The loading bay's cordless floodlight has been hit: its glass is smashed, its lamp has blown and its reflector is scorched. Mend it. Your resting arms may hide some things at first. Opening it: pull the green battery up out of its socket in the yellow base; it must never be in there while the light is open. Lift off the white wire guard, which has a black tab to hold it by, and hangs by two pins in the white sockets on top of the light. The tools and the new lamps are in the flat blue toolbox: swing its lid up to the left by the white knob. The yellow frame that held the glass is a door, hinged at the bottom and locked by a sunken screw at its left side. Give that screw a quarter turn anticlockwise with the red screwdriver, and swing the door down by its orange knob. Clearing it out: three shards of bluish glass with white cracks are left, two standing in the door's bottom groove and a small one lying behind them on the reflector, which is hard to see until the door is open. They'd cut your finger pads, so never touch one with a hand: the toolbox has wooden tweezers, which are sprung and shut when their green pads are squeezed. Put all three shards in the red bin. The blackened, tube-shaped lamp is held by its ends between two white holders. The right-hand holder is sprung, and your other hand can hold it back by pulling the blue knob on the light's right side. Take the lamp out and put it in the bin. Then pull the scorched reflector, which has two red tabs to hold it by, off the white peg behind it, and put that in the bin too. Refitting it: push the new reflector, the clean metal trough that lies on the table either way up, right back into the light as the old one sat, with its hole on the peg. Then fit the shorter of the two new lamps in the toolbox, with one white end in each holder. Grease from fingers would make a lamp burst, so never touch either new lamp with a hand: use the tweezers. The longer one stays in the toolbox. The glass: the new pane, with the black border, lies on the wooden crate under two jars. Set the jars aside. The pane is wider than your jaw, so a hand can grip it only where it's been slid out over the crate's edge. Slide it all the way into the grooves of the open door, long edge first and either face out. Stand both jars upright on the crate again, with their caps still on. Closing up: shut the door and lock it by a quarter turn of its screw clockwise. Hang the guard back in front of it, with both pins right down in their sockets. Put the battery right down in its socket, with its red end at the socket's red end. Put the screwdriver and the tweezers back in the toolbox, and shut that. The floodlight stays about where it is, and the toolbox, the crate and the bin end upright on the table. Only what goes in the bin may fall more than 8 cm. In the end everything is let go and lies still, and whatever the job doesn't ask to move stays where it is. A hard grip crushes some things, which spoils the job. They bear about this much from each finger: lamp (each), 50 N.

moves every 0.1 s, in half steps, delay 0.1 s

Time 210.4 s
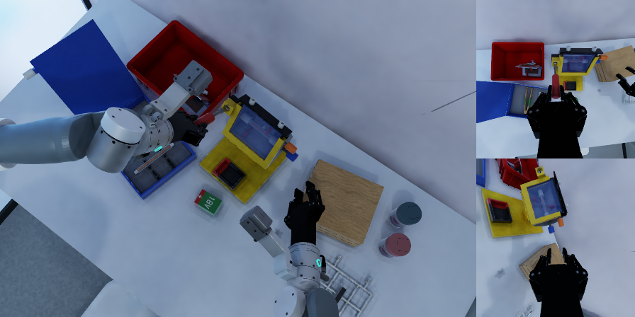C573 R534721299514546588563427528029e530668163 L479704330537583543575500434020e375659298

R516512451491528520500 Le498482500
R514512451491528520500e499514468 Le498482500
R514512451491528522500e497514470
R516514451491528524500
R516512453491528520500 L472506493504502498490
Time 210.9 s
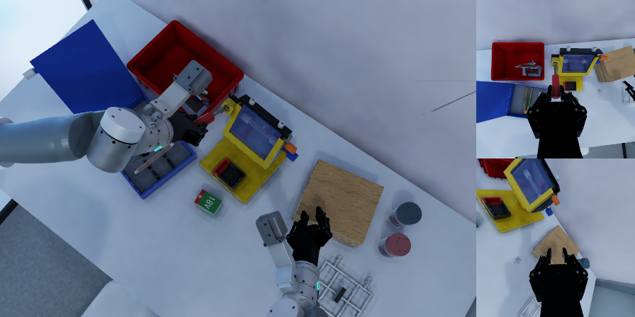C573 R538724287525556579580442516029e530669156 L479704330537583543575500434020e374657298

R516512455491528520500 L443510488506504494490
R507508472494516512500 L452512492504502496490
R509506478496512508500 L454526506504502496490
R509508472494516512500 L451538514508504492490
R511508468495518514500 L437552519508504492490
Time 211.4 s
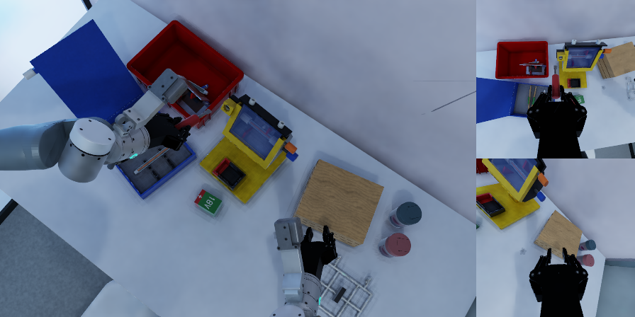C573 R541727278531566569590456502029e530670152 L468707331544577547573500432020e360660298

R507504480496512510500 L454540510
R507506480496512508500 L456538510502502496490
R509508474494516512500 L453540514506504492490
R511512468493518514500 L435554519506504494490
R509506480496512508500 L454540510
